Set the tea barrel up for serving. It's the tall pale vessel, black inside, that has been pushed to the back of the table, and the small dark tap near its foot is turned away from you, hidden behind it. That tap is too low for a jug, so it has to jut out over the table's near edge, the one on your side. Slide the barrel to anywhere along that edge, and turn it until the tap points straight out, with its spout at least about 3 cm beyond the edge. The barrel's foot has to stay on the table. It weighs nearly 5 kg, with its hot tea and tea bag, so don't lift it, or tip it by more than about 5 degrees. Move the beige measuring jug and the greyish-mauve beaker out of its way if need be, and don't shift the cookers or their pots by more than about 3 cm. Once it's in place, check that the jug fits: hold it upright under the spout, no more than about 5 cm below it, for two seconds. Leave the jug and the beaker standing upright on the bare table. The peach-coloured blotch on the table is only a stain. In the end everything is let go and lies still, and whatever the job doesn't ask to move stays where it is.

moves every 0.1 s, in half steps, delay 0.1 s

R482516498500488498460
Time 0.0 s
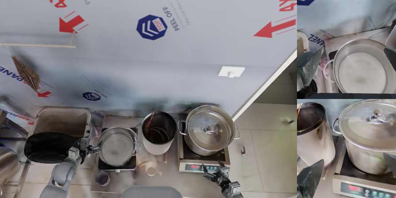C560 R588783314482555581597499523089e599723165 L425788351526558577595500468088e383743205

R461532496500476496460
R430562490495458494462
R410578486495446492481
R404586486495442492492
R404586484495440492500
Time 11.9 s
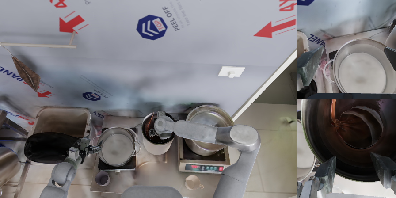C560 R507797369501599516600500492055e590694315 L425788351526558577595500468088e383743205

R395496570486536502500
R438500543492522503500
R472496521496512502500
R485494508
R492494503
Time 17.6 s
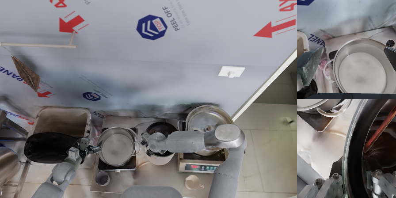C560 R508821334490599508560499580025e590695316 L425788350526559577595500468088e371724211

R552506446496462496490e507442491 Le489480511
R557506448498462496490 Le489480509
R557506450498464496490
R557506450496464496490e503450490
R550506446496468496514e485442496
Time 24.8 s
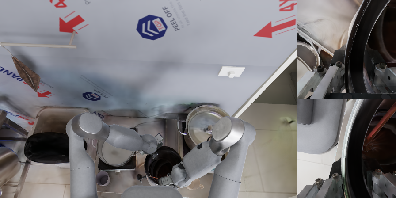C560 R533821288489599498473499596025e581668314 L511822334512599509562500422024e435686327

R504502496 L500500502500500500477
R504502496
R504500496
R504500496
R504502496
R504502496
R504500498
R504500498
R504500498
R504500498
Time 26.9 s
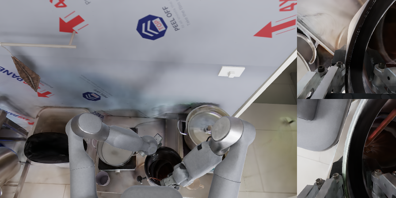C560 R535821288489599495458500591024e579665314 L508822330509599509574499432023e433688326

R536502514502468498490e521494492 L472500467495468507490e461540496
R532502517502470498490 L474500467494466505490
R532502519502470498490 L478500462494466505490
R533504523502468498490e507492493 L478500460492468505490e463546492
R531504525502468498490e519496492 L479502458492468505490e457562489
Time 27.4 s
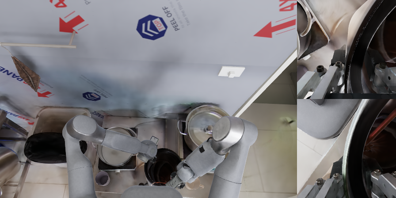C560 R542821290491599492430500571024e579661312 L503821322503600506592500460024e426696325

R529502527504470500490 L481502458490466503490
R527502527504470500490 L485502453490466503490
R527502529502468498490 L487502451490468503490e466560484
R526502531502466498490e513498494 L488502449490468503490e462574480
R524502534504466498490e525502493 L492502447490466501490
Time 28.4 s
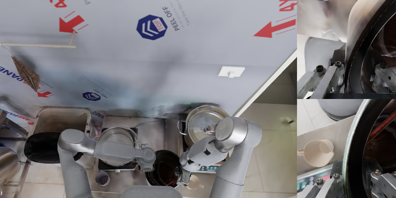C560 R552821300498599489402500521024e580659311 L501821303502600494598499519025e413721317

R500500534502466502490 L500502448490468499490e481554472
R496500535502464502490e506506501 L504502445490468499490e478562466
R494500535502464502490e514510500 L508502443488466497490
R491500531502470502490 L508500447488472497490
R500500500500500500490 L500500500500500500490
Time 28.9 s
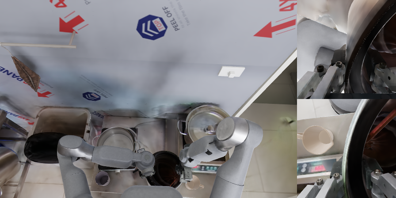C560 R553821303500599489400500499025e581659310 L502821298505599491591499541025e410728314

R500500500500500500490 L500500500500500500476
R500502486 L497500508500488502478
R501502488 L500500504500490500477
R501502488 L498500504500498500477
R501502488 L498500504
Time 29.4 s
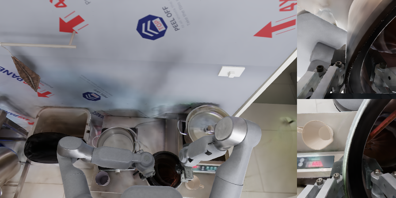C560 R553821304500600490400500499024e580659310 L502821296505599490592499540024e410730313

R501502488 L498500504
R501502490 L500500502
R501502492
R500502496498496500490e526512497 L502500496500496500490
R500502500498494500490e532514497 L503500492502494500490e498528486
R500502504498492500490 L505500487502494500490e498532484
R499502508498492500490 L508500483
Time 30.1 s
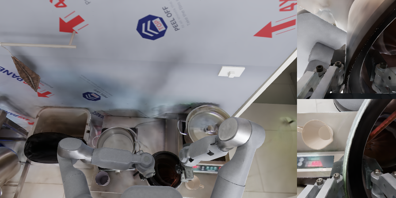C560 R553821304500599490400500497024e583660310 L503822296505600492590499544025e410732312

R499502510498492500490 L508500481498496500490
R498502514500492500490e516510498 L508498479
R496502517500494500490e518512498 L508500479498498498490
R492502519500494502490 L508500477498498498490e503522490
R492502519502494502490 L508500477e503522490
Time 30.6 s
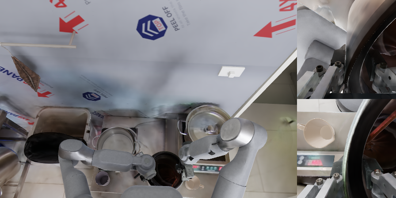C560 R554821305501599487400500492024e585661310 L504822295506600492587499549025e410735311

R492502517 L508498477
R492500517 L506498481
R492500515 L504500481
R492500515e508506499 L504500481
R492500515 L504498481
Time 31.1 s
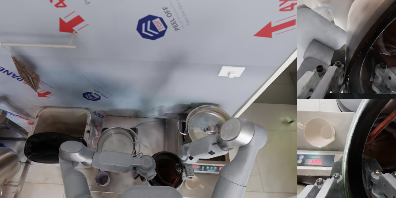C560 R554821305502599487400501491024e586661310 L504822294506600492587499549025e410736310

R492500515 L504498481
R492500515 L504500481
R491500513 L504500483
R491500513 L502498486
R491500513 L503500490
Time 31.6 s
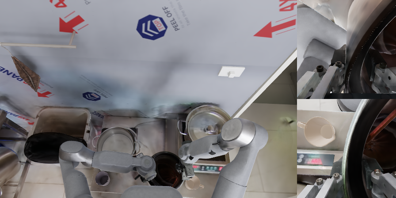C560 R554821306502599487400501491024e586661310 L504822294506600492587499549024e410736310

R491500513 L503500490
R491500513 L501500492
R491500511 L501500492
R491500511 L501500492
R491500511 L501498494
R491500511 L501498494
R491500511 L501500492
R491500511 L501500492
R491500511 L501500494
R491500511 L501500494
R491500511 L501498494
R496500500502500502529 L500500498498500500529
R501500488502500502529 L500500504498500500529
R498500486500500502526 L499500506500500500525
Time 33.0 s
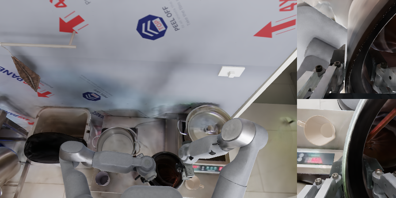C560 R554821306502599489400501491042e587661309 L505822291506599490588500548043e410736310

R498498486498500502511 L500500516504498500510
R500470500 L498470516
R498442504 L496440519
R499410510 L499408524
R497392512e534420426 L497394526
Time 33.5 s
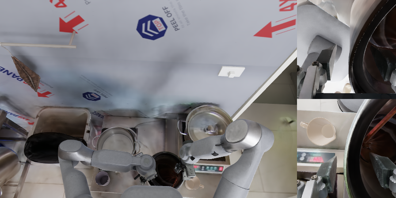C560 R554812305502599488400500491052e591655302 L503812292505599489588501548052e407732310

R526410501495520509490e577444409 L465400526
R545436489490538519490 L432416526
R576474476486550520492 L400444521
R585498471484554520500 L390462520
R587508466482556520500 L413478512
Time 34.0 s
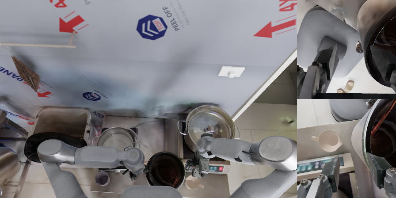C560 R569799300483596479404489525043e612649280 L483794295506599491588499548052e392719304

R587510466482558522500e600546401 L447484508
R583514469482558522500e594554401 L477490509
R577518469484556522500 L493494509
R560536475484554520500 L499494510
R542554475482556520500 L499496510
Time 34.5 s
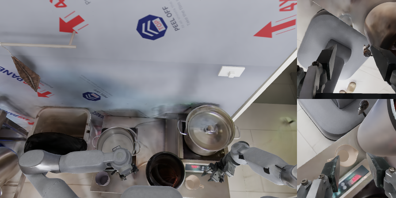C560 R587805293457588479429482568043e631664261 L478793295507599492588498548052e383717295

R523574473482556520500e573624418 L499496508
R506584479485556524500e554618440 L499496506
R506588479482554522500 L499496506
R508588483484554520500 L498498504
R504592485486554520500
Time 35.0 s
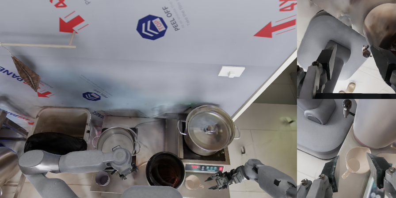C560 R590825286435576492471486595043e641687251 L478793296507600493588498548052e383717295

R504596481484554520500e505588508
R483610488488540515500
R467630490489532513500e488612552
R457620491493520509500e485606550
R453604495497514508500e482596542
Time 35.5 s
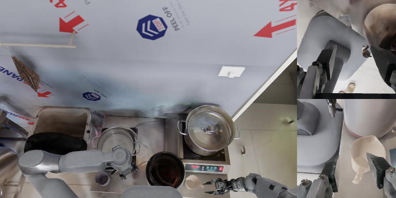C560 R587845285429571502493491599043e641702254 L478793296507600493587498548052e383717295

R463568494499508506500e487566526
R481524496
R497498512
R496496519
R496496517
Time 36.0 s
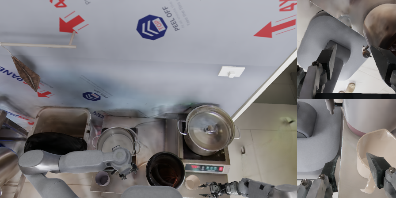C560 R584851282428569501495493600043e639711257 L478793296507600493587498548052e383717295

R496496517
R495496511
R497498506
R498498504
hold
